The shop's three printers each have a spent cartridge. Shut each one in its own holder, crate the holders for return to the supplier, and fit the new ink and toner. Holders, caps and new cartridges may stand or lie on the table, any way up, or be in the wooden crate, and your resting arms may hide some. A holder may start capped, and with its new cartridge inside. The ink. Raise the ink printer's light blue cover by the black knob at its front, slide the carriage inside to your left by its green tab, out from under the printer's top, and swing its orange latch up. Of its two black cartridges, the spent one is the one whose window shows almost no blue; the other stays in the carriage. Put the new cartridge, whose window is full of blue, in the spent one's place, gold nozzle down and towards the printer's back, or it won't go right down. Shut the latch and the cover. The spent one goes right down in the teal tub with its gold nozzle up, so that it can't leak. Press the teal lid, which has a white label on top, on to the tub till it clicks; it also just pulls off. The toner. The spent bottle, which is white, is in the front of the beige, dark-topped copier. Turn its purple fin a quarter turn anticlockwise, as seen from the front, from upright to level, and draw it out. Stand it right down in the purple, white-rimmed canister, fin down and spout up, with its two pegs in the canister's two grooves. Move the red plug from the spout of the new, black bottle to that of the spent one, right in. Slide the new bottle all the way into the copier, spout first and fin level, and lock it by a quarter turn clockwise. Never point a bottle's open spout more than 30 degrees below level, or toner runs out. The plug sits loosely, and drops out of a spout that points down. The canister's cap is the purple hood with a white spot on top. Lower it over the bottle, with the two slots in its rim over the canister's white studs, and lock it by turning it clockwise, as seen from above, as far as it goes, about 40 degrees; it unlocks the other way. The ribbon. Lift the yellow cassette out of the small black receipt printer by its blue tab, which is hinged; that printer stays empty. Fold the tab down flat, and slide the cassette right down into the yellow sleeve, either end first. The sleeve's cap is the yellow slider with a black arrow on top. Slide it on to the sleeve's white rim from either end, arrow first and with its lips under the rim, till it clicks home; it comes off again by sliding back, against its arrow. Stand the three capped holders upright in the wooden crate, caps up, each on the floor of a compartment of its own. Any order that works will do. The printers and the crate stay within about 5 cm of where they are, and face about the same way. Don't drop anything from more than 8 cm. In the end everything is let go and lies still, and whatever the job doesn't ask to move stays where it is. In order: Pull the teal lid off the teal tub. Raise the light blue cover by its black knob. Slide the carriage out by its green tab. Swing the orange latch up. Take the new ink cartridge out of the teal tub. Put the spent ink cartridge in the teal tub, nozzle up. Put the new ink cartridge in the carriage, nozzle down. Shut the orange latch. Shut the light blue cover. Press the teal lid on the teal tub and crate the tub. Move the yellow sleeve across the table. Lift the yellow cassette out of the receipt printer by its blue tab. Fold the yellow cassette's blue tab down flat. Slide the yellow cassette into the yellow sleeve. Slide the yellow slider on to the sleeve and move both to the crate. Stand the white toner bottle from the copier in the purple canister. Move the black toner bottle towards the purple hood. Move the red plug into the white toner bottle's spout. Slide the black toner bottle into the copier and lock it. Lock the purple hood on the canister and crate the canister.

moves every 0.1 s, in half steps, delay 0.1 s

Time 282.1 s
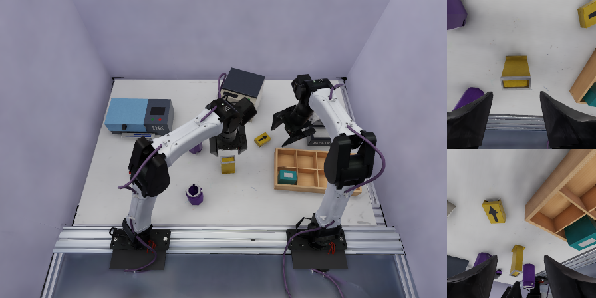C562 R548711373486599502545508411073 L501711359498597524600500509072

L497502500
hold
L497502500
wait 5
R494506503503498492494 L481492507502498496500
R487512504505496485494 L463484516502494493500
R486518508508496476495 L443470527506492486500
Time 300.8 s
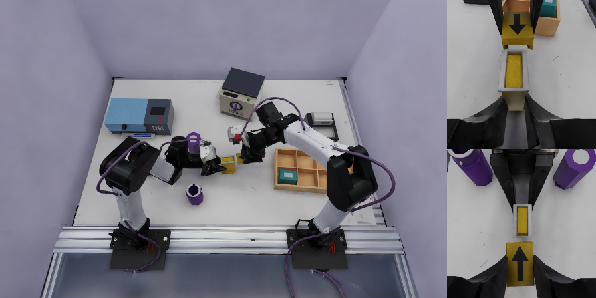C562 R513718356429570491489502599038 L500730356597521510510500401024

R486494505
R488494508
R491494508
R491494508
R491492508
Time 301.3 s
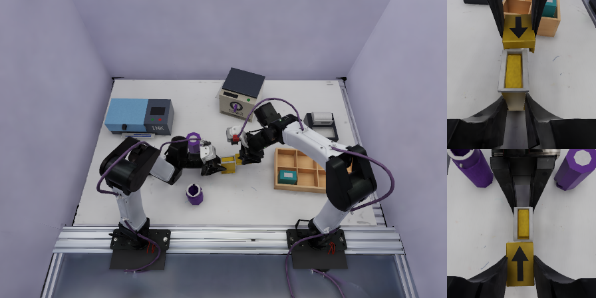C562 R512719355429570491490503599038 L500730356597521510510500401024

R491492508
R491492508
R491492508
R491492508
R493490507
R493492504
R493492501
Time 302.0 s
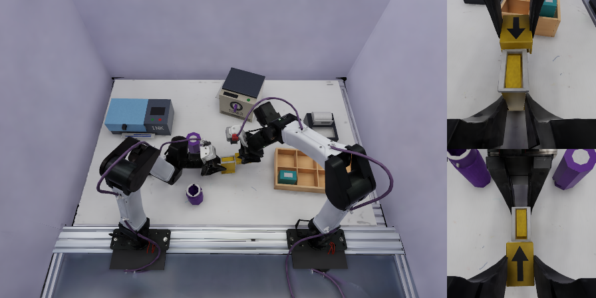C562 R512719356430571492490502600038 L500730356597521510510500401024

R497496500
R503500497
R503500497
R503500497
R503500497
R502500496
R500500494
R500500494
R500500494
R500500494
R500500494
R500500494
R500500494
R502500496
R503504497
R507508499497500497490
R508512500
R510514502
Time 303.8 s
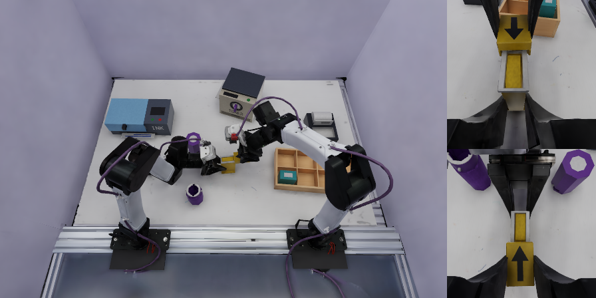C562 R510718357429570491489501599038 L500730356597521510510500401024

R504514499
R499514499
R496514498
R493512498
R490512501
R484510501500500497490
R484510501
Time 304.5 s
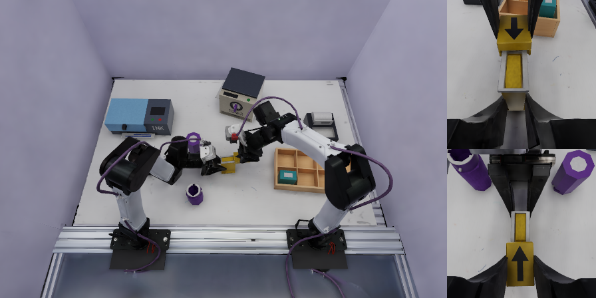C562 R510718357428569491489502599038 L500730356597521510510500401024

R482506501
R480504502
R480502502
R479500504501502499490
R480498505
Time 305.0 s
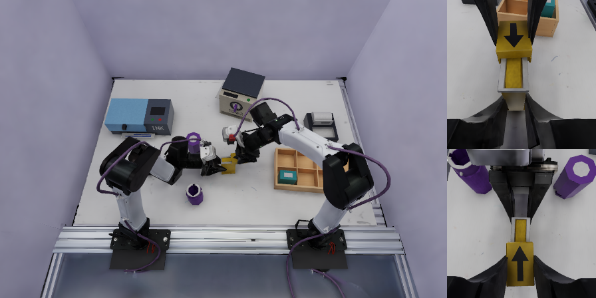C562 R508718356428568490488502599038 L500730355597521509509500400024

R483498505
R484498507
R487498507
R490498507
R490498507
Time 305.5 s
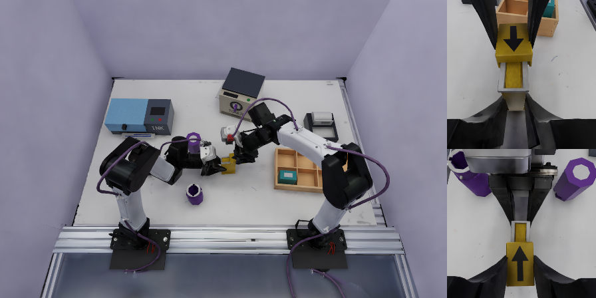C562 R507718356427568490488502599038 L500730355597521509509500400024

R490498507
R493498507
R497498506
R501498507
R501498507
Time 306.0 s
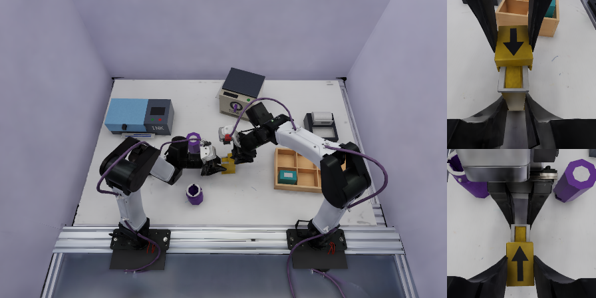C562 R505718356428569490488502599038 L500730355597521510510500400024

R501498504
R501500504
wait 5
R496500501
R490498501
R484498501
R480498499
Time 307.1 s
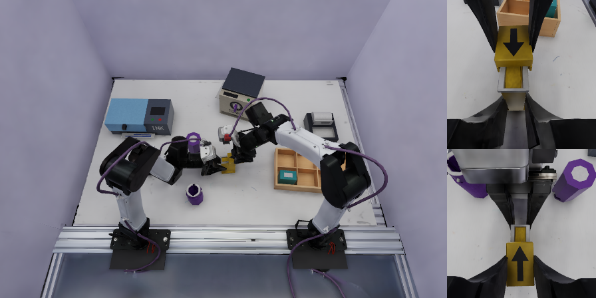C562 R505718356429570491489502599038 L500730356597521510510500401024

R476498498
R476498498
R476496498
R476496498501498504490
R479494498
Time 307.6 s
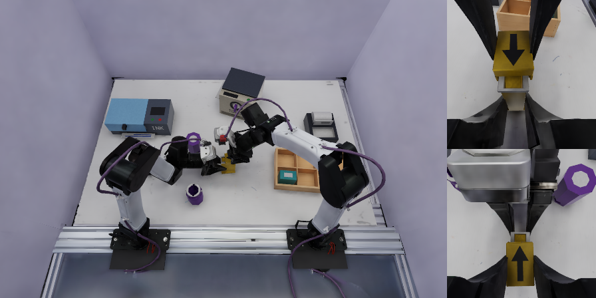C562 R502718356429570491489501599038 L500730356597521510510500401024

R476492498501498507490
R473490498501496507490
R475490499501496507490
R473488498503496509490
R470486498501494510490
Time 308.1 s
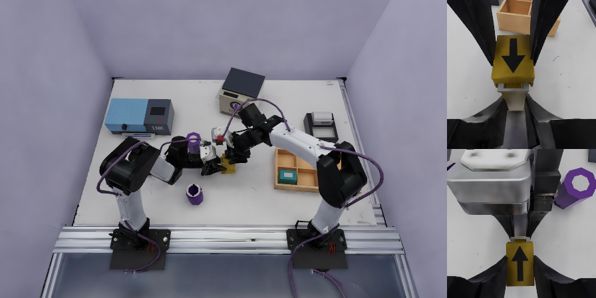C562 R500718356429570492489501599038 L500730356597521510510500401024

R470486498501494510490
R466484496502494511490
R463482496504494513490
R466482496504494513490
R469482496502492514490
